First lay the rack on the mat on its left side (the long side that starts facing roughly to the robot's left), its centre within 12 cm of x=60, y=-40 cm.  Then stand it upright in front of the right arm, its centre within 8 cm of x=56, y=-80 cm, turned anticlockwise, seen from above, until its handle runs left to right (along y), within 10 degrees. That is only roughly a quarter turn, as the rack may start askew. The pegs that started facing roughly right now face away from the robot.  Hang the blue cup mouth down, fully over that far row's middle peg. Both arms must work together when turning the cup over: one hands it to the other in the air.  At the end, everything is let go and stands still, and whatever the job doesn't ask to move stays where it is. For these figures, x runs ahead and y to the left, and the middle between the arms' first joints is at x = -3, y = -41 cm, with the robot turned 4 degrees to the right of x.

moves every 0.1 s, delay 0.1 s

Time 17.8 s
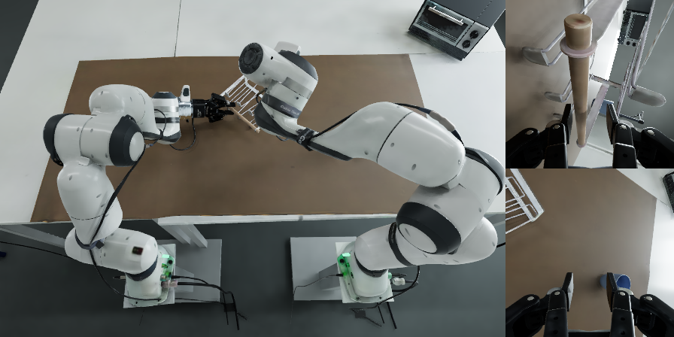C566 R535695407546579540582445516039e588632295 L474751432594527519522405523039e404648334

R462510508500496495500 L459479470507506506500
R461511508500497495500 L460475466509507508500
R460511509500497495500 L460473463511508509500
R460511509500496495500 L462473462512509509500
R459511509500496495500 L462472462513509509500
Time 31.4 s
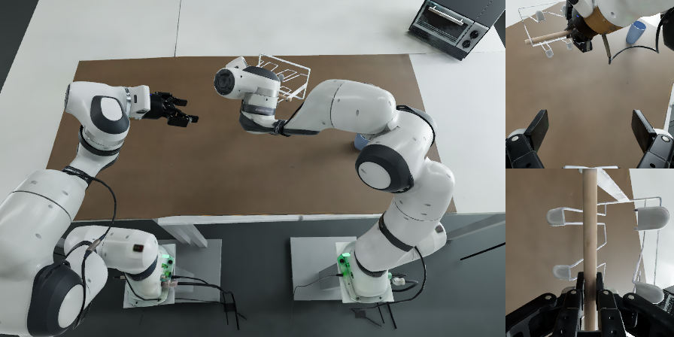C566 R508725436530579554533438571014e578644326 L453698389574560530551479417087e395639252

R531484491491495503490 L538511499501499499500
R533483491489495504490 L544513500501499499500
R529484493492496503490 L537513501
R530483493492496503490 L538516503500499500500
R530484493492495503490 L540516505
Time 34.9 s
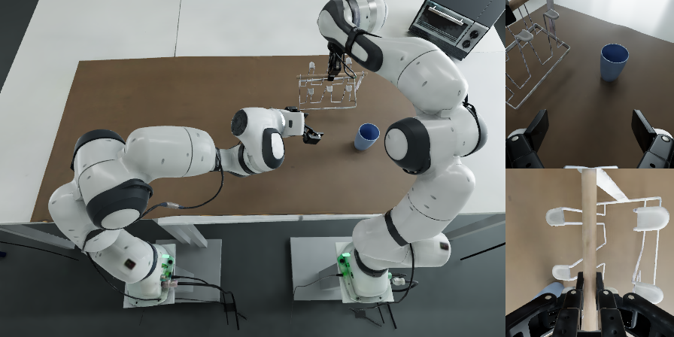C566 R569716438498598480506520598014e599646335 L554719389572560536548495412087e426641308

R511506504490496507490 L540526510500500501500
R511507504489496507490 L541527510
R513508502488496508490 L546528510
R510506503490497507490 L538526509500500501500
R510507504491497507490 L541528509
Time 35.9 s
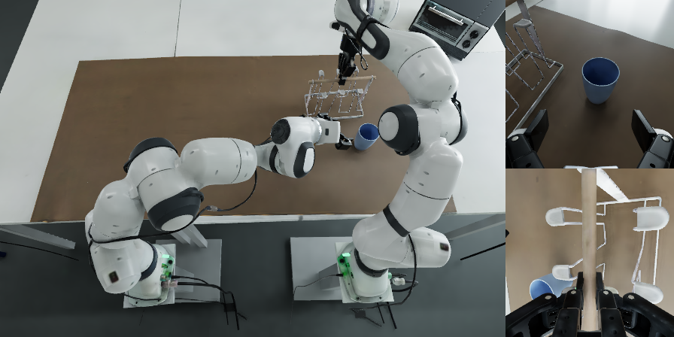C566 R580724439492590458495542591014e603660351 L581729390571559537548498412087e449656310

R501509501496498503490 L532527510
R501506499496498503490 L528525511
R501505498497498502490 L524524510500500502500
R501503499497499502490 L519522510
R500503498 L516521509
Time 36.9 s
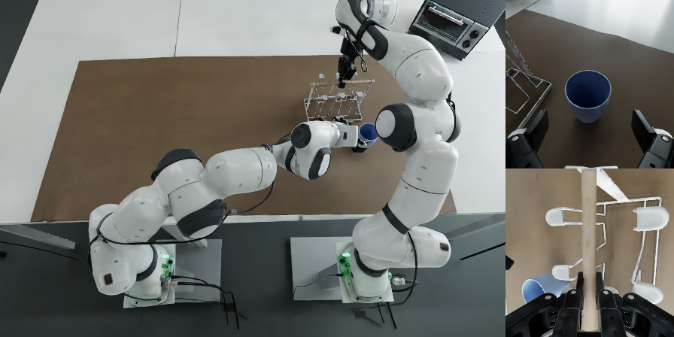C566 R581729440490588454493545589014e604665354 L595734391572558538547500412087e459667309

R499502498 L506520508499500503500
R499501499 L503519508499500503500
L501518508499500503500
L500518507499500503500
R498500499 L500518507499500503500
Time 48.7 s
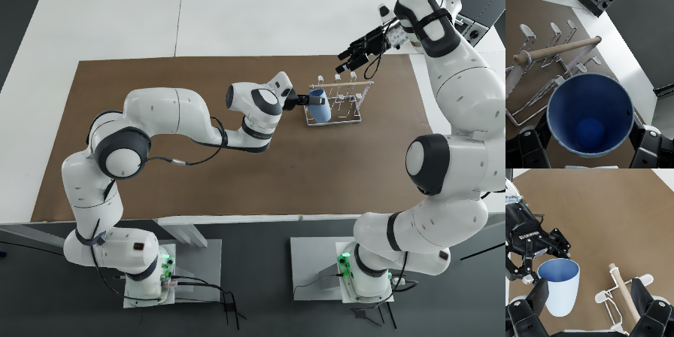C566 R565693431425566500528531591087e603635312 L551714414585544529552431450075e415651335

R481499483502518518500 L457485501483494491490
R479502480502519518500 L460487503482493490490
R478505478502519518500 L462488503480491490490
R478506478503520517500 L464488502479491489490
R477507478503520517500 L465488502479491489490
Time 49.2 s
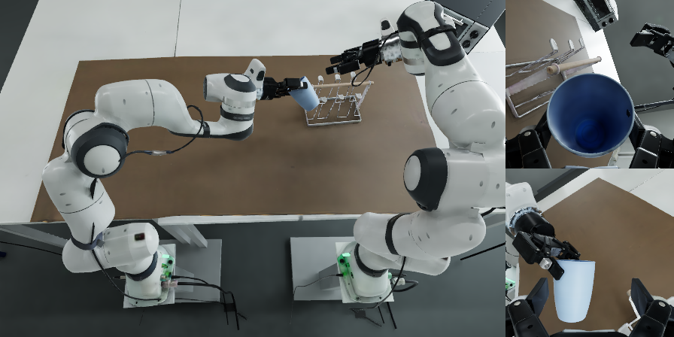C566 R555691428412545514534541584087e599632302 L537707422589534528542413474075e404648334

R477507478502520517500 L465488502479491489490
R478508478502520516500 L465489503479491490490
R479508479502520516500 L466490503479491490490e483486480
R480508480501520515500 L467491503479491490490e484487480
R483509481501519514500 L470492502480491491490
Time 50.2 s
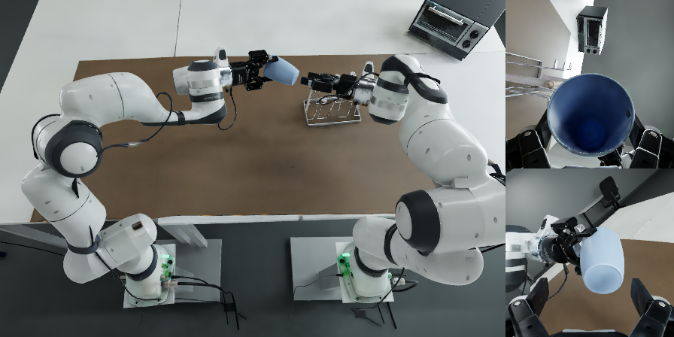C566 R535692420409511540539557572087e591632285 L517697435592519535512403521075e391646331

R499508497501509501500 L492502490493497499490
R501508498501508500500 L494503488494498500490
R502508499501507499500 L495504487495499500490
R502508500501507499500 L495504487495499500490
R501508501501507499500 L495504488495499501490
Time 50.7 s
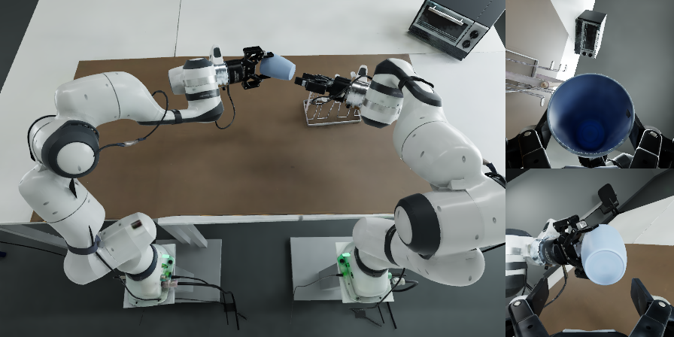C566 R532692420410508543539558571087e591632285 L514695437592517536507404528075e390645330

R503508501501507498500 L496505487496499501490
R505509501501506498500 L498505486497499502490
R507509501501506498500 L500506485498500503490
R509508501501506498500 L501506484499500503490
R509508501501506498500 L501507485499500503490
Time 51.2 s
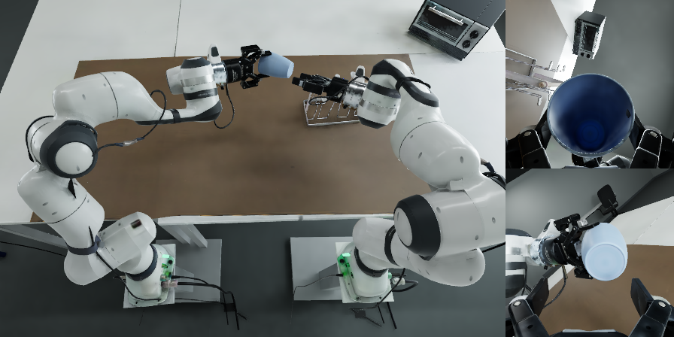C566 R530692420410508543539558571087e591632285 L513695437591516537505405530075e389645330

R509508501501506498500 L501507485499500503490
R507507499501505499500 L500506487500500503490
R505505497500503499500 L499503490501500503490
R504502496 L498500494
R503498497 L499499498
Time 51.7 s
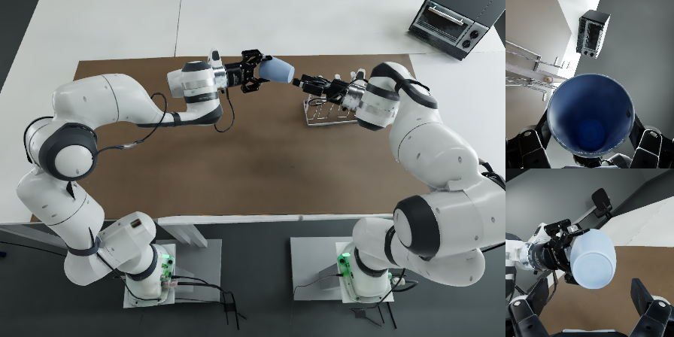C566 R532695421412509547543558569087e590632284 L513697433591519536507405532075e390644328

R502496498
R502497499 L501498501
L501499502
L500499502
L500499502
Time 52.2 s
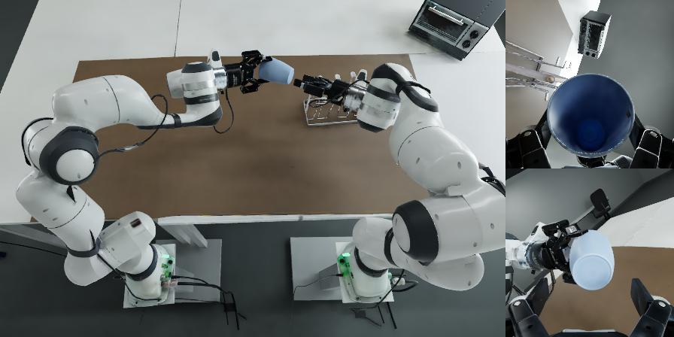C566 R532694420413509548545556570087e590632282 L513697433591520537508405530075e391643326

L501499502
L501500502
L501500502
L501500502
L501500501
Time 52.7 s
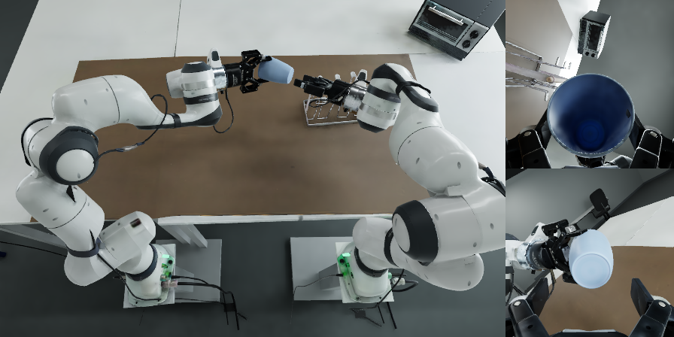C566 R532694420413509548544557569087e590632282 L513697433591519537508405531075e391643326

L502500501
L502500501
L502500501
L502500501
L502500501
L502500501
R495501505 L502500501
R490502508
R484503512
R481503516
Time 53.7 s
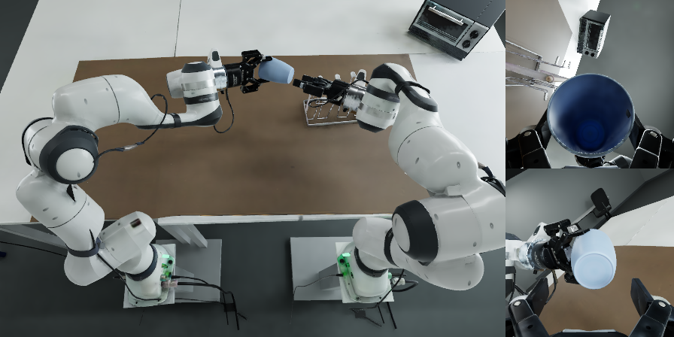C566 R530694420412509547543558569087e590632283 L513697433591519536507405531075e390643327

R482504518
R485504518
R488504516
R489504514
R490504513
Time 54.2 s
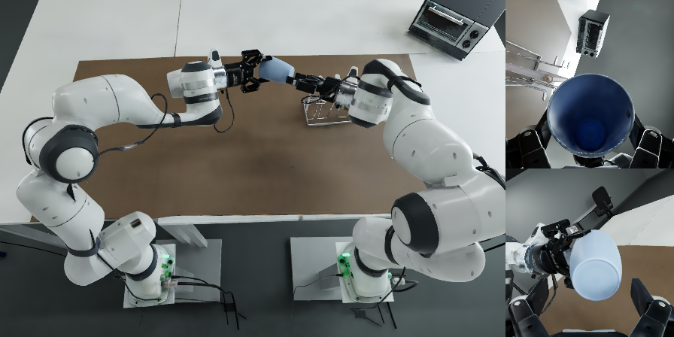C566 R525694423412509547542559569087e590632288 L513697433591518536507405531075e390643327

R489504512
R489504512503501499500
R491504511503501499500
R493504509503501499500
R495504508502502499500
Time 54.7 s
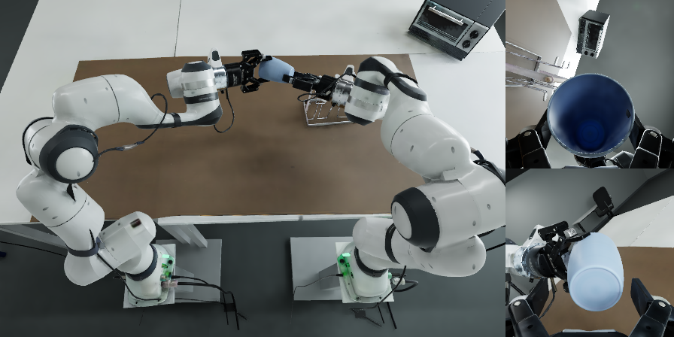C566 R523694425412508546542559569087e590632290 L513697433591519537507405531075e390643327

R496504507502502499500
R496504506502502499500
R496503505502501498500
R496503504
R498502504
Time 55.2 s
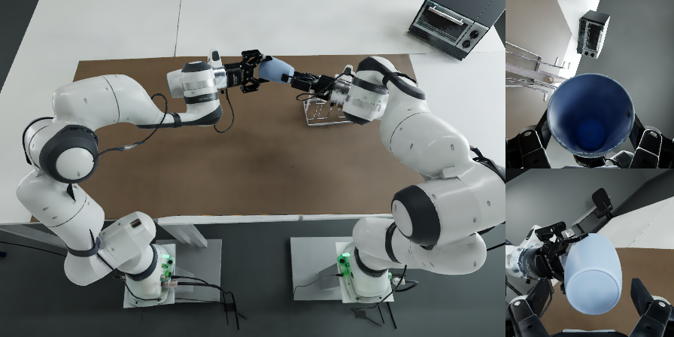C566 R522695426412509547543558569087e591632291 L513697433591519537507405531075e390643327

R500501503
R502500502
R503499501
R502499500
R501499499
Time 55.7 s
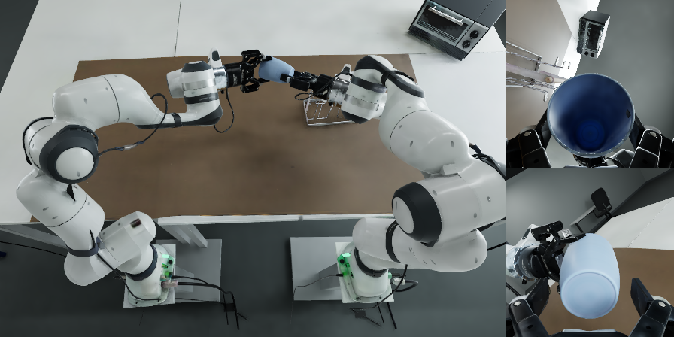C566 R522695427413509548543557569087e591632293 L513697433591519537507405531075e390643327

R500499498
R500499498
R500499498
R500499498
R500499498
R500499498
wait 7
R500500498500500500460
R501500498500500500460
R501500498500500500460
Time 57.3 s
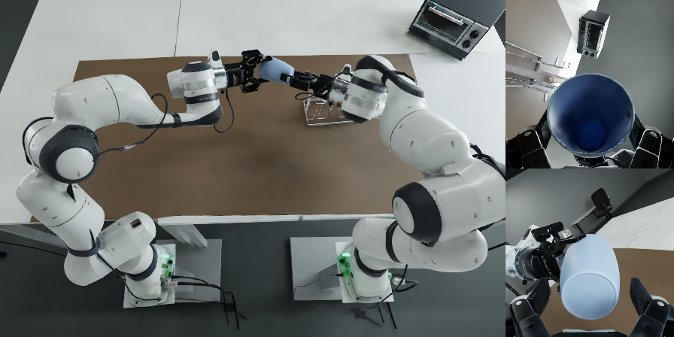C566 R522695427412508547543557570078e591632293 L513697433591519537507405531075e390643327

R501500498500500500460
R500500498500500500460
R500500498500500500460
R500500498500500500460
hold
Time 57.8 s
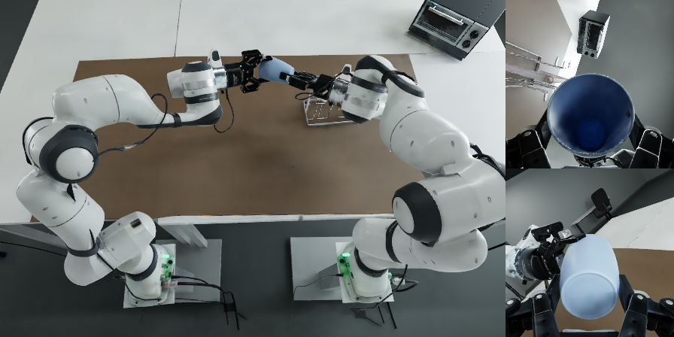C566 R522695427412508548543557570063e591632293 L513697433591519536507405530075e390643327

hold
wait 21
L499499501500499500514
L499499501500499500512
L499499501500499500512
L499499501500500500509
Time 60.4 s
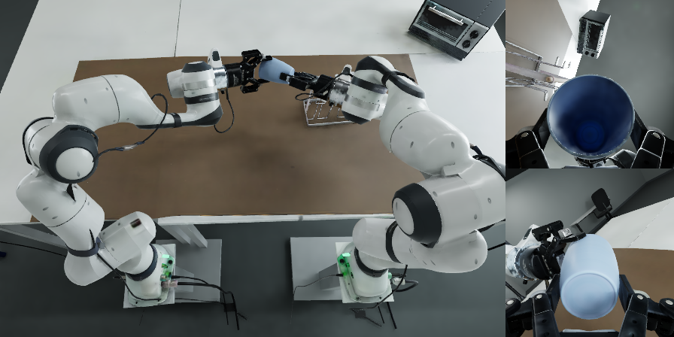C566 R521696426412508547543558570063e591632292 L513697434591519537507405531088e390643327

R503499504 L502498498
R505498506 L504499496
R505499506 L505499496
R505499506 L505499496
R505499506 L504499496
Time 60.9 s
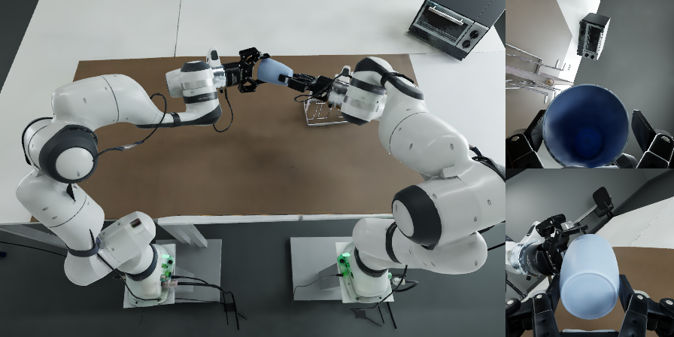C566 R521695425412508547543557570063e591632291 L512697434591519537507405531087e390643327

R504499506 L503499497
R502499505 L502500498
R500499504 L496500499
R499500503 L490500500
R501500501 L476499502
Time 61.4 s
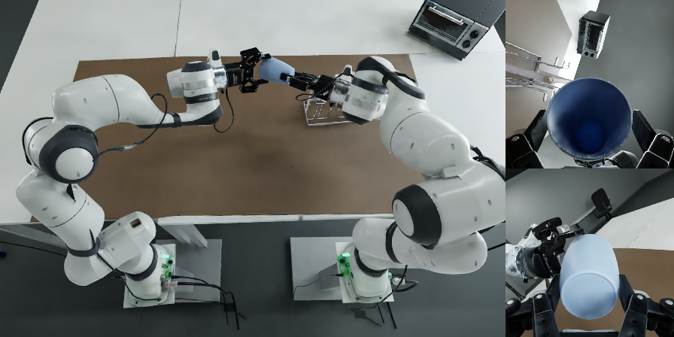C566 R522695426413508548543557570063e591632291 L513696434591519537507405531087e389643326

R502500500 L463499502
R511498499498500498490 L456500501
R520496498496501495490 L454502499
R528495502491501489490 L464503497499500504500
R533493505488501484490 L473503495499500504500e510485470
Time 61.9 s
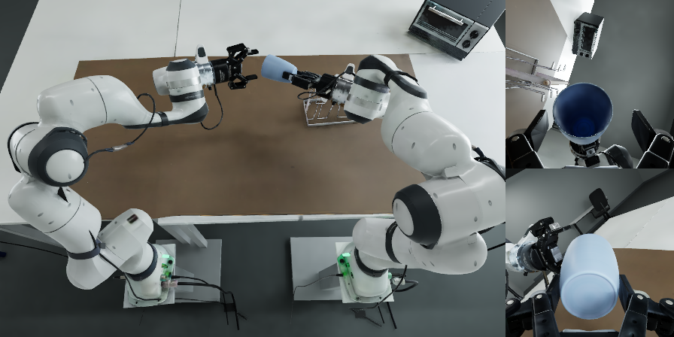C566 R527695428413513548546558567063e591632291 L500693436592515536504405530087e385641322

R533491509486502480490 L482502494499500505500e514486473
R532490513485503479490 L486502494500499505500
R531493515484503478490 L487501495500499505500
R530496517484503478490 L487501496500499504500
R530498519484503478490 L486500498500500504500
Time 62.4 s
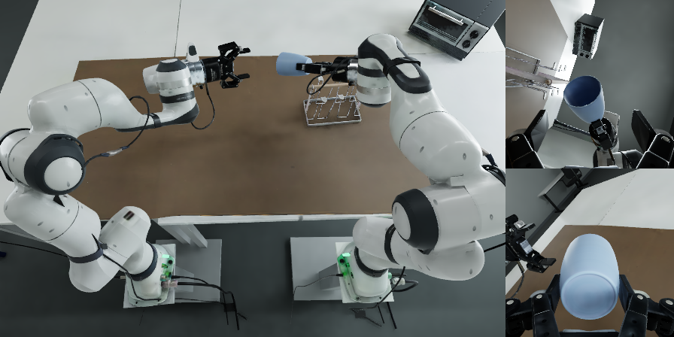C566 R539691433423544546564554554063e590632289 L496691435592516537504405531087e385639317

R530500521483502478490 L486500499500500504500
R530503523483502478490 L485500499500500504500
R530505525482502479490 L486500499500500503500
R531510526482501480490 L486500499500500503500
R533513526481501480490 L487500499500500503500
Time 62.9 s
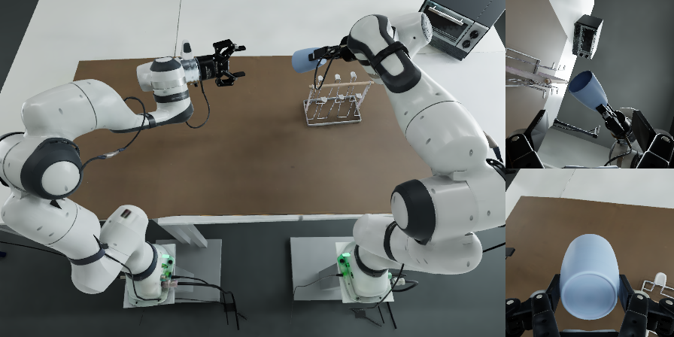C566 R552690439444573539582541541063e592632295 L492689435592516536505405531087e384638314

R535515525481501480490 L487499500500499504500
R536516525481501480490 L487499500500499503500
R536516525481501480490 L487499500500499503500
R537516524481502480490 L487499500500500503500
R536515524482502481490 L487499500500500503500
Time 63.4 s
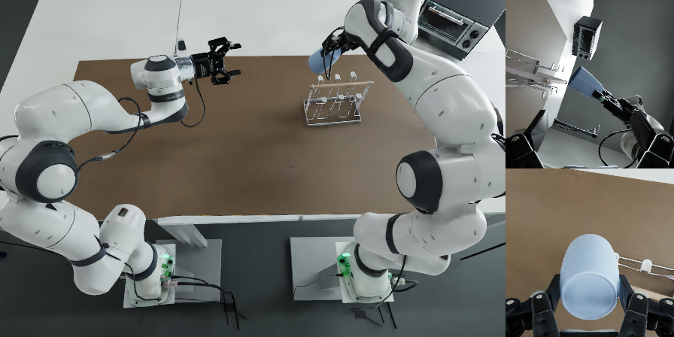C566 R565693445469592523592523530063e598634310 L488687435591517537505405531087e383637312

R532514523483502483490 L488498501
R524513521486501486490 L490498500
R519513518488501488490 L491498500
R516514515490501489490 L492499499
R515513512491501490490 L492499499
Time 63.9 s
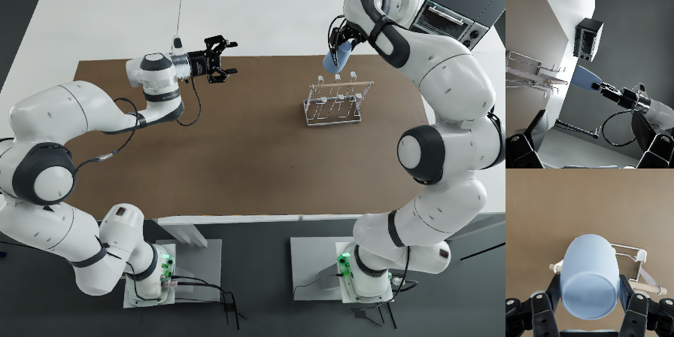C566 R575696451487599509596510525063e603640326 L486685435591518537507405531087e382637311

R514513510492500491490 L493499499
R513512508493500492490 L493499499
R511511507494500494490 L494499499
R510512506494501494490 L494499499
R510514506494501494490 L494498499
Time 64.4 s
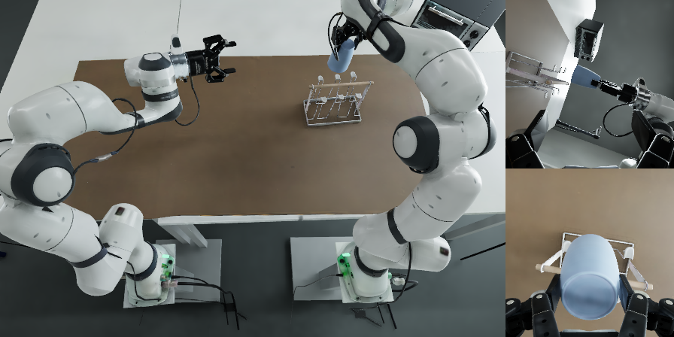C566 R578697453493600504597506524063e603645334 L485685435591519537507405531087e382637310

R510515505495500493490 L494498499
R508514505496500495490 L494498499
R506513504496500496490 L495498499
R505511502497500496490 L495499499
R505509501497500496490 L495499499
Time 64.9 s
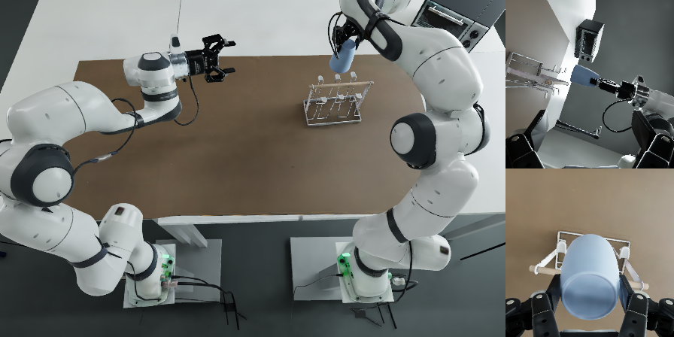C566 R580698454496600502597504523063e603647337 L485685436591519537507405531087e381637310

R504509501497500496490 L495499499
R505509501497500496490 L496499499
R503509502498500497490 L497499499
R502507502
R501504501
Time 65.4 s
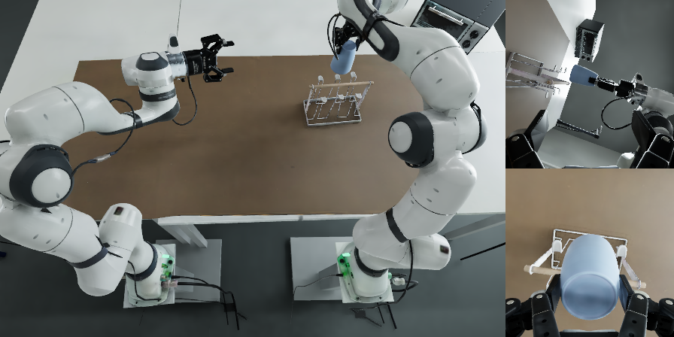C566 R580701455499600500597501523063e603648338 L483685435591519537508405531087e381637310

hold
R501498499
R500497499
R500498499
hold
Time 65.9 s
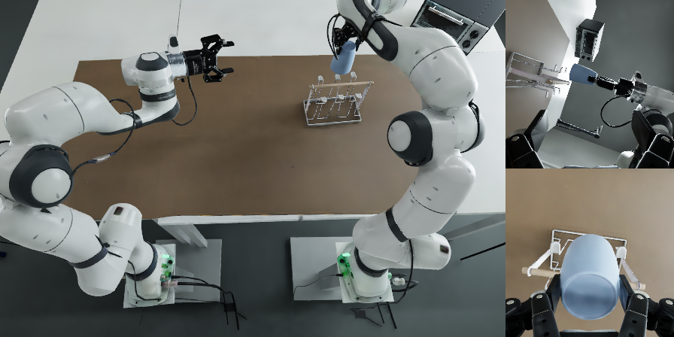C566 R581701455499600499597501523063e603648339 L483685435591519537508405531087e381637310

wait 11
R500511497
R499521496
R499535497
R500544497
R502547497
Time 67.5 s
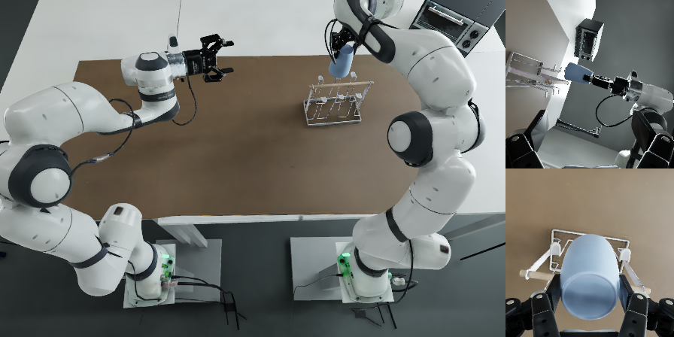C566 R579708455500600499597501524063e603648338 L483685435591519537507405531087e381637310

R504548496
R504546496
R504539496
R503533496
R503527496
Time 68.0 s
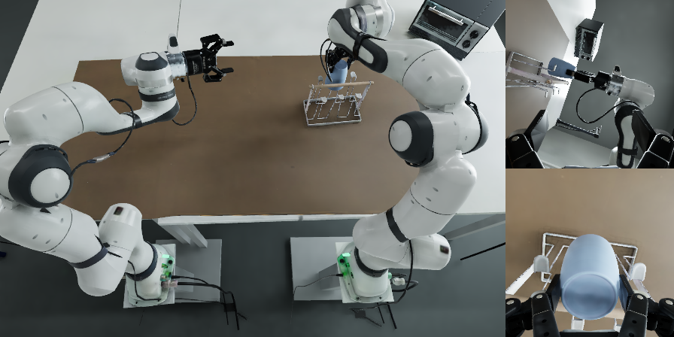C566 R580726454500600498597500524063e603648338 L483685435591519537507405531087e381637310

R502522497
R503518498
R503514499
R503511499
R503509500
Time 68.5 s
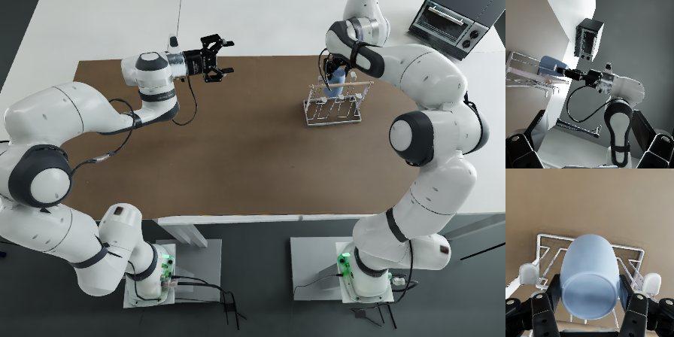C566 R580733453500600498597501524063e604648338 L483685435591519536507405531087e381637310

R502509500
R502509500
R502509501
R503507501
R503504502
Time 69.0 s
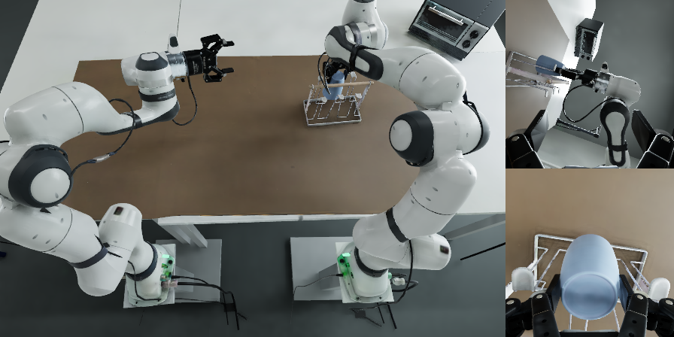C566 R580737453500600498597501524063e604648338 L483685435591519536507405531087e381637310

R503502502
R502500502
R502500502
R502500502
R502500501
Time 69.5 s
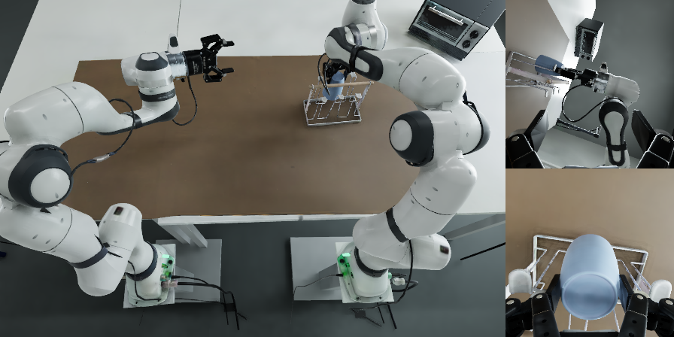C566 R580737453500600499597501524063e604648338 L483685435591519536507405531087e381637310

hold
hold
hold
R498499499
hold
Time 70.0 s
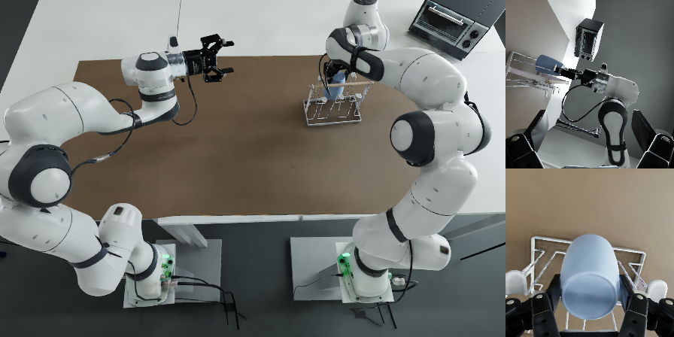C566 R581737453500600500597500523063e604648338 L483685435591519537507405531087e381637310

hold
hold
hold
hold
hold
R500500501500500500514
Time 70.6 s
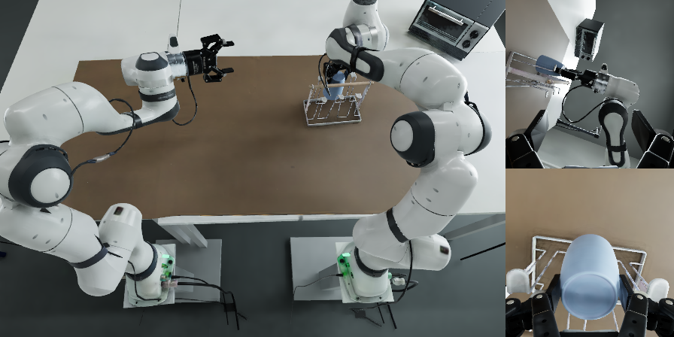C566 R580737453500600500597501523063e604647337 L483685435591519537507405531087e381637310

R500500501500500500511
R500500501500500500511
R500500501500500500505
hold
hold
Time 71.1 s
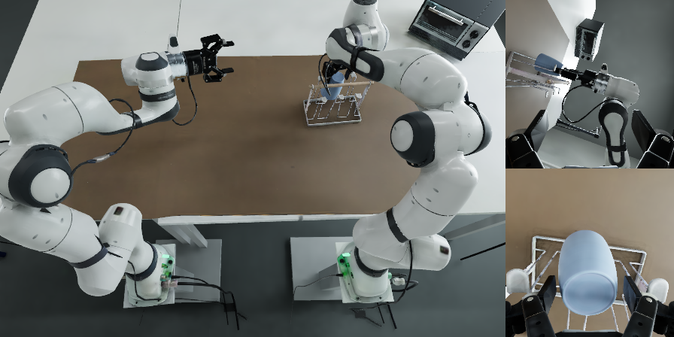C566 R580737453500600500597501523074e604647337 L483685435591519537507405531087e381637310

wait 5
R500494501
R500488501
R500472500
R501458498
R504446493
R507440489
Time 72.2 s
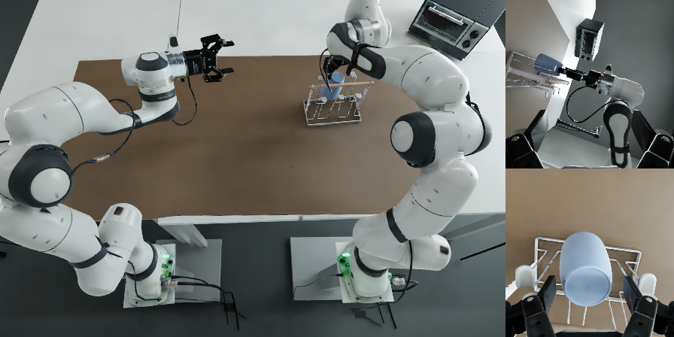C566 R581730454500600501597500523074e604647336 L483685435591519537507405531087e381637310

R509441485
R511444483
R510457485498498502500
R508468487498497502500
R503482491498497502500
